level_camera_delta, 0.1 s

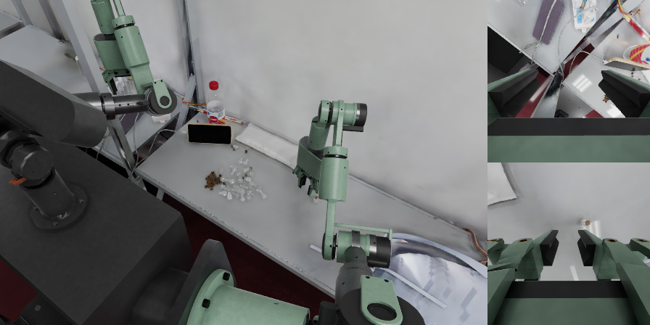R 198 888 620, 2 100 4, 65 2 -76, 28. L -364 713 867, 0 100 0, 99 0 13, 75. Camera 953, 0 78 63, 100 0 0

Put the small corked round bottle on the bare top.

R444499531503519503502 L500500500500500500500
